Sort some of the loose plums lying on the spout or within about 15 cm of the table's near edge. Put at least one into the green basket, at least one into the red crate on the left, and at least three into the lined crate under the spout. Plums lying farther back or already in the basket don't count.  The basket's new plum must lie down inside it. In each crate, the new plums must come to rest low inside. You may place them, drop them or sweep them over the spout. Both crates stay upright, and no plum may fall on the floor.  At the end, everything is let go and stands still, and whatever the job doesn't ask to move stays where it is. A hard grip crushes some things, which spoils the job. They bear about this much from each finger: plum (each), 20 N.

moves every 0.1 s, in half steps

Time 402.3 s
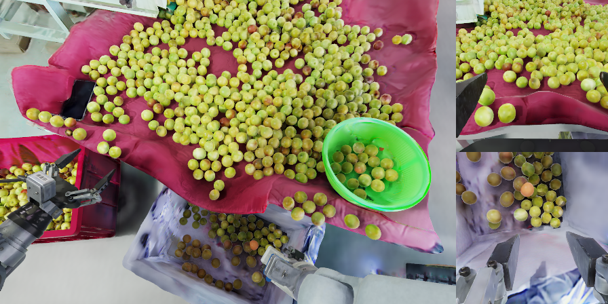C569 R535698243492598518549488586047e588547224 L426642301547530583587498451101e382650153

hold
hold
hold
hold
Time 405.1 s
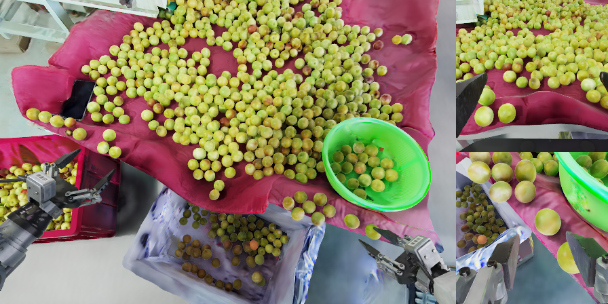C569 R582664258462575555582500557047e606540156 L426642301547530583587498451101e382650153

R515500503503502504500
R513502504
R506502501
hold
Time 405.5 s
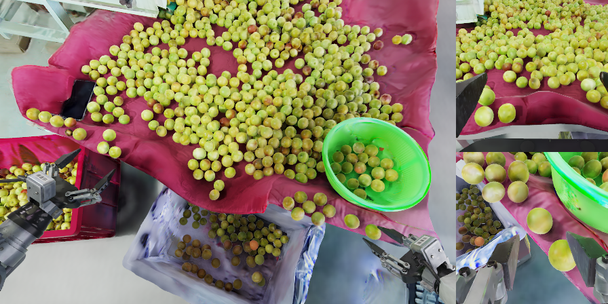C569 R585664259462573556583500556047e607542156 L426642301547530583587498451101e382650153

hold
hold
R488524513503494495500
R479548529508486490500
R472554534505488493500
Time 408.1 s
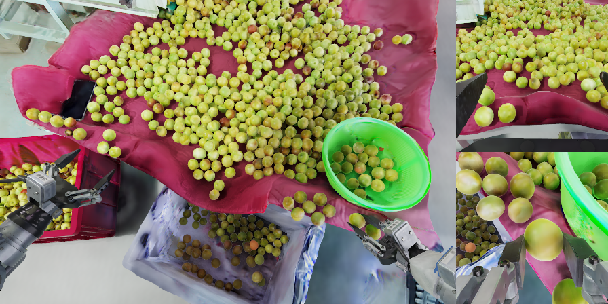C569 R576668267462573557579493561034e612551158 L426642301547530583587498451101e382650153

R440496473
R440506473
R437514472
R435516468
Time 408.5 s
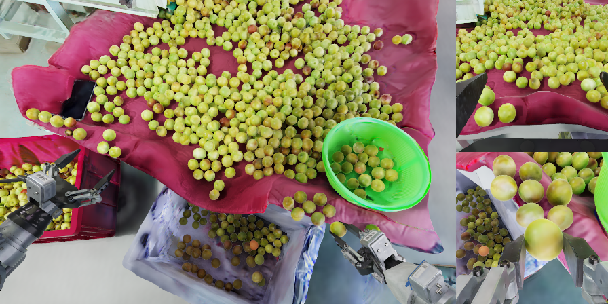C569 R564669262462573557579493561034e612550157 L426642301547530583587498451101e382650153

R437522468
R437532470
R439532471
R442534475
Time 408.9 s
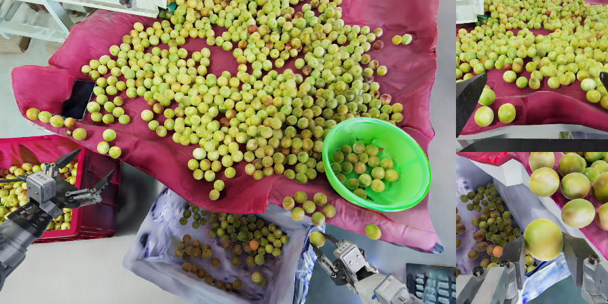C569 R553675257462573557578493562034e614557158 L426642301547530583587498451101e382650153

R444540476
R448540476
R448540476
R446544476
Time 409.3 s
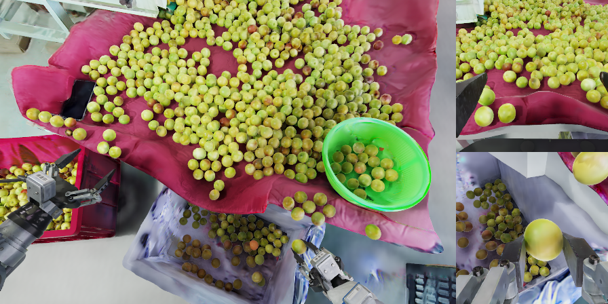C569 R543684252462573556578493562034e618573155 L426642301547530583587498451101e382650153

R449540478
R453536481
R458534482
R462528483
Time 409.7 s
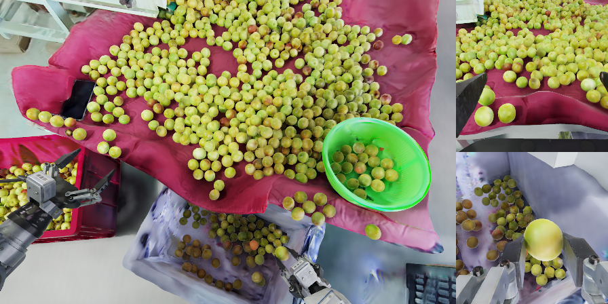C569 R534691248462573556578493562034e617594147 L426642301547530583587498451101e382650153

R469524486
R482514493
R487510494
R489512494
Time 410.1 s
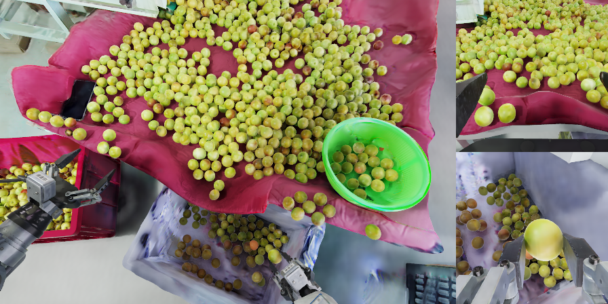C569 R530694246461573556578493562034e615602143 L426642301547530583587498451101e382650153

R486514493
R489512496
R491510498
R495508497
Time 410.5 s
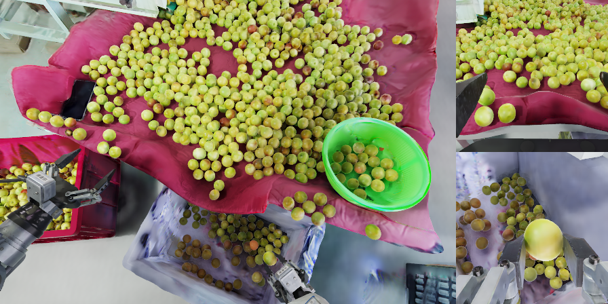C569 R527696245461573556578494562034e614607142 L426642301547530583587498451101e382650153

R497510496500500500514
R495512497500500500514
R495510497498500498511
R500506498e502500508
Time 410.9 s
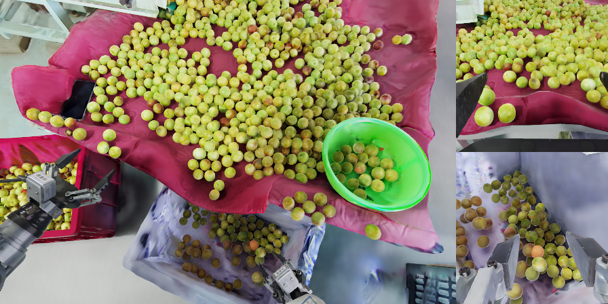C569 R526698244461574556578494562047e613609141 L426642301547530583587498451101e382650153

Re504494509
hold
hold
hold
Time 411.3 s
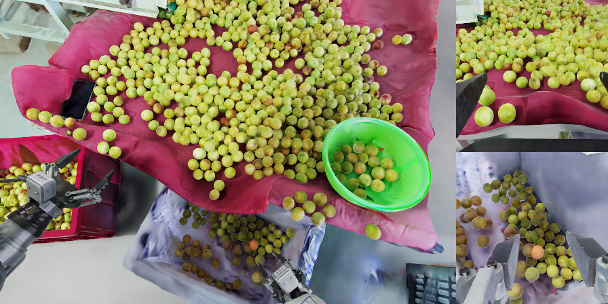C569 R526698244461574556578494562047e614608142 L426642301547530583587498451101e382650153

hold
hold
hold
hold
R529480502500502502500
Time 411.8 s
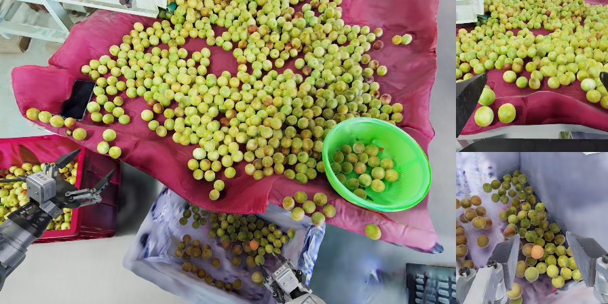C569 R527697244461573556578495562047e614604144 L426642301547530583587498451101e382650153

R560462506
R584450512500502498500
R585448510
R587446509500500498500
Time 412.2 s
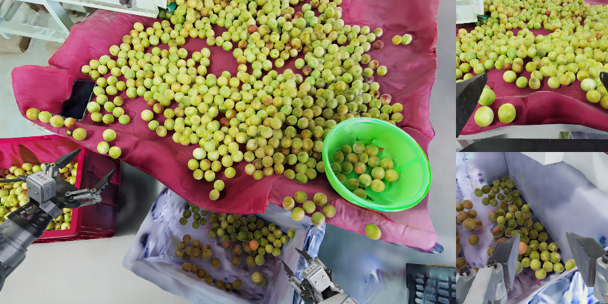C569 R542686246461573556580496560047e617571157 L426642301547530583587498451101e382650153

R591450506498502500500
R598450509
R600448511500502498500
R598446513498504498500
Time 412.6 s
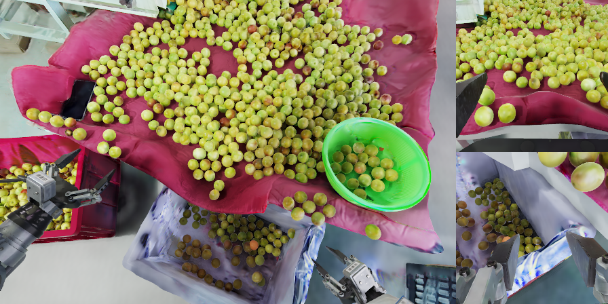C569 R559675248460573555580499559047e609544163 L426642301547530583587498451101e382650153

R601446515
R588456513500504498500
R582466512
R567472509
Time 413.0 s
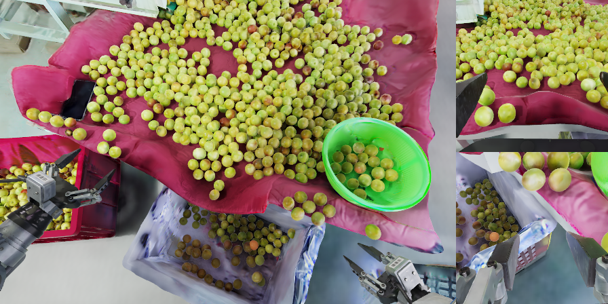C569 R575667249461574555581500558047e602534161 L426642301547530583587498451101e382650153

R571478510500502500500
R569484509
R567488509500504500500
R540492506
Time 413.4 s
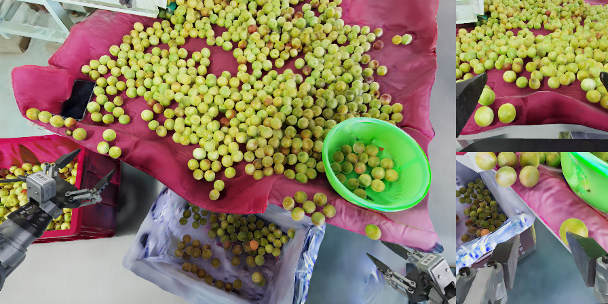C569 R586664251461574556582500557047e602533160 L426642301547530583587498451101e382650153

R532498506
R529500504
R534500506
R527500505
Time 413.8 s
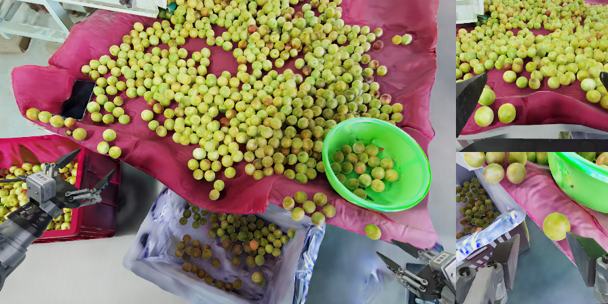C569 R592664251461573556582500557047e602535159 L426642301547530583587498451101e382650153

R521502504
R519502502
R517500503
R517500503500502500500
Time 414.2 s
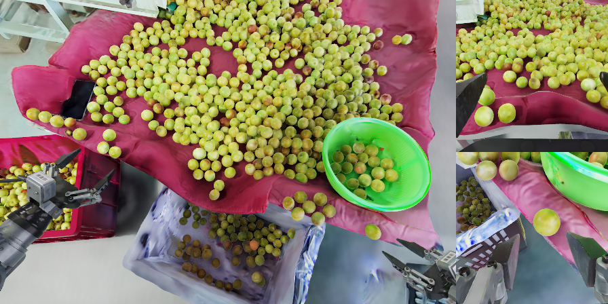C569 R595664252461573556583500556047e603536159 L426642301547530583587498451101e382650153

R517500503
R513502502
R506502501
hold
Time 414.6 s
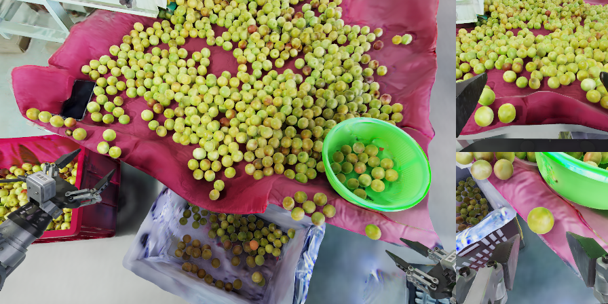C569 R597664252462573556583500556047e604537159 L426642301547530583587498451101e382650153

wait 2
R491524516
R480548531
R482536522
R486530523
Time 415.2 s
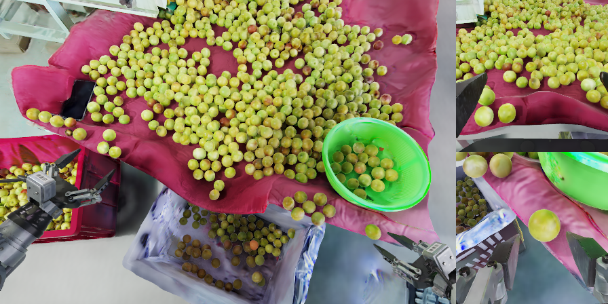C569 R593671256462573556583501556047e608543161 L426642301547530583587498451101e382650153

R486536531
R481536528
R486526523
R494514513500500500495
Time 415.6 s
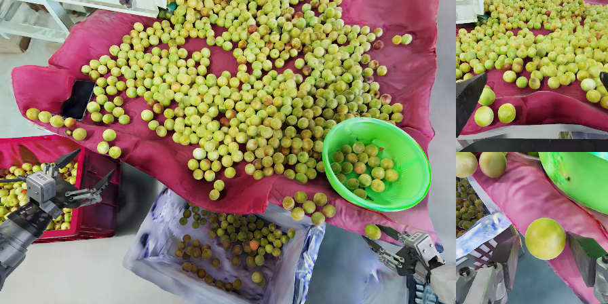C569 R590677261462573556583501556047e612551162 L426642301547530583587498451101e382650153

R501504504500500500495
R504500501500500500490
R502500500500500500490
R502500500500500500490
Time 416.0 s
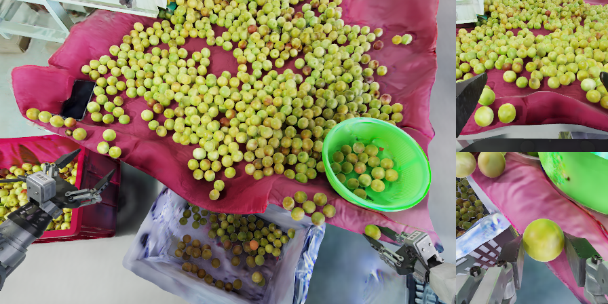C569 R590677261461573556583501556036e613552162 L426642301547530583587498451101e382650153

R500500500500500500490
R500500500500500500490
R500500500500500500495
R500500500500500500495
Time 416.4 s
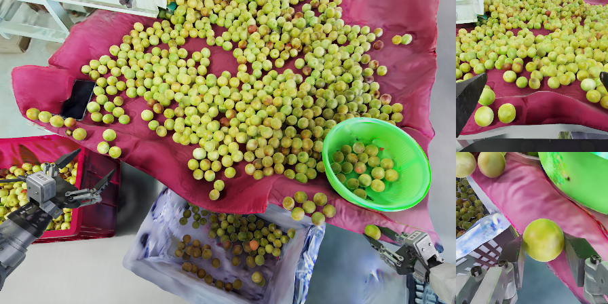C569 R590677261461573556583501556036e612551162 L426642301547530583587498451101e382650153

R500462500500500500495
R500424500500500500505
R499440504
R496482499
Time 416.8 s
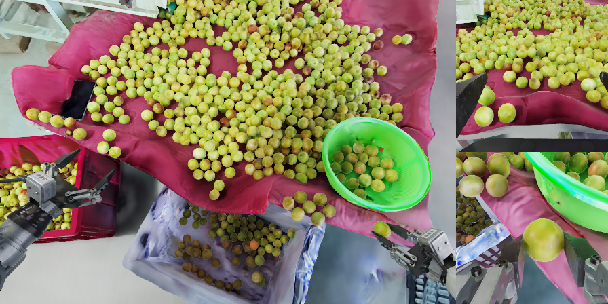C569 R591667262462573556583500556036e609544161 L426642301547530583587498451101e382650153

R495502495
R496500499
R496500501
R496500501
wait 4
R471506489
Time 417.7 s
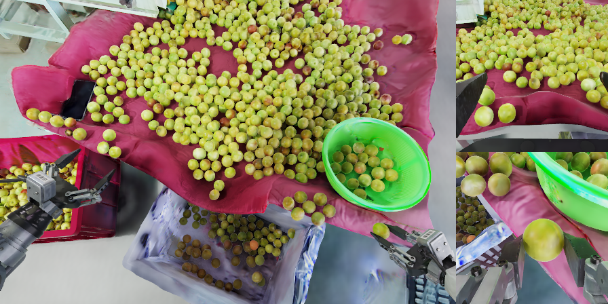C569 R590668261462574556583501556036e609543161 L426642301547530583587498451101e382650153

R443512479
R445510478
R445508480
R441510479
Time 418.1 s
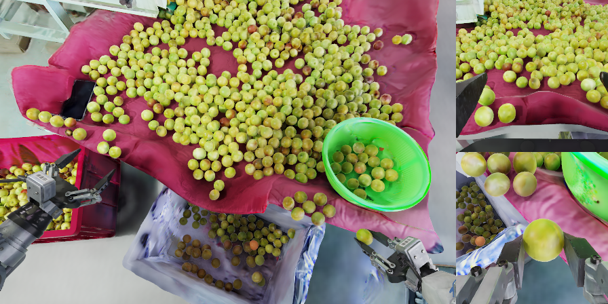C569 R579670258462574556583500556036e608543160 L426642301547530583587498451101e382650153

R438510478
R438510478
R438512478
R440512475
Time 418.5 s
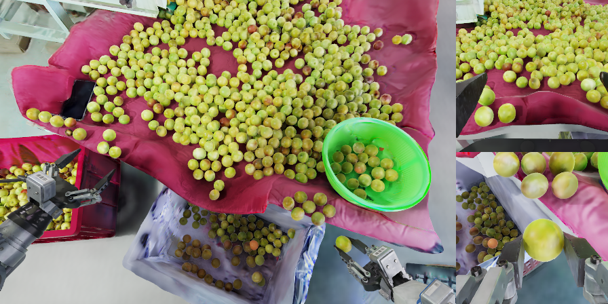C569 R567672253462573556583500556036e608543160 L426642301547530583587498451101e382650153

R439518479
R435524482
R438520484
R440524487
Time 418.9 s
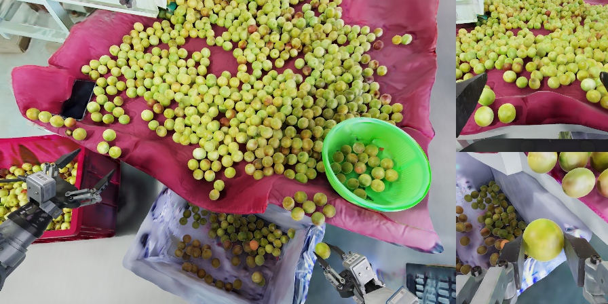C569 R556677250462574556583500556036e612550160 L426642301547530583587498451101e382650153

R439530492
R444526493
R447532498
R445540503
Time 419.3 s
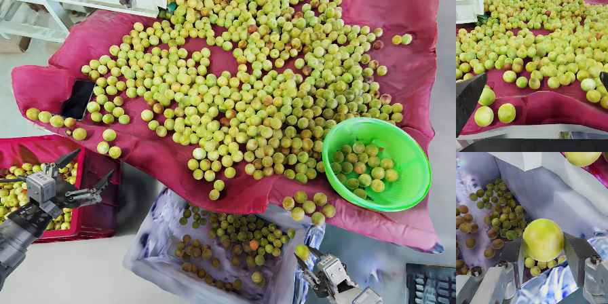C569 R545684249462574555583500556036e617566158 L426642301547530583587498451101e382650153

R452536503
R458532506
R465532509
R469530508
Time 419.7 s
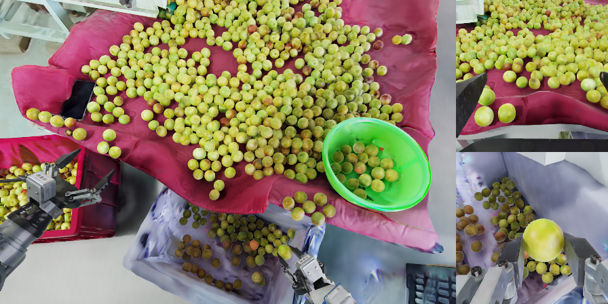C569 R536691250461574555582501557036e617593147 L426642301547530583587498451101e382650153

R477524509
R489514506
R493512504
R493514504
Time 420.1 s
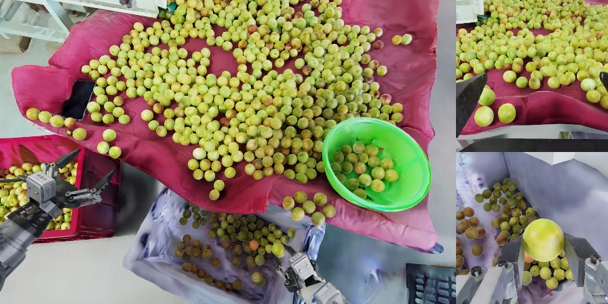C569 R532694250461573556583501556036e615605143 L426642301547530583587498451101e382650153

R490516502
R493514504
R493512504
R493512504500500500514e500512508
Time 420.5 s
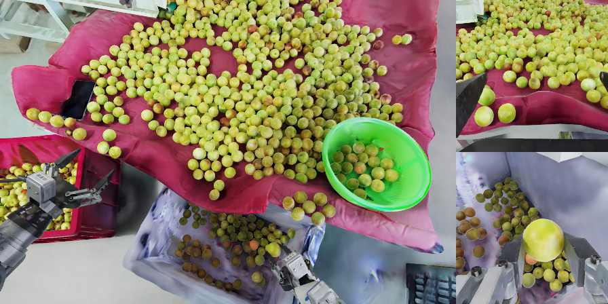C569 R530696251461573556583501556037e613611142 L426642301547530583587498451101e382650153

R493512504500500500512e500508510
R498510502500502500509
R502506502
R504504501
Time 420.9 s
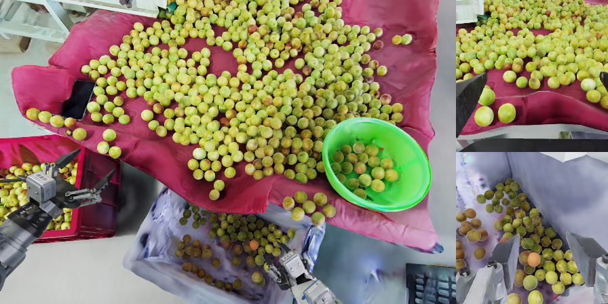C569 R529697251461573556583501556047e613612143 L426642301547530583587498451101e382650153

R504504499
R504504499
R502504500
hold
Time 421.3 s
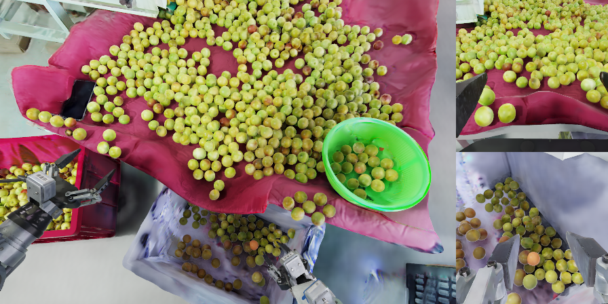C569 R529698251461573556583501556047e613612143 L426642301547530583587498451101e382650153

hold
hold
hold
R500460502
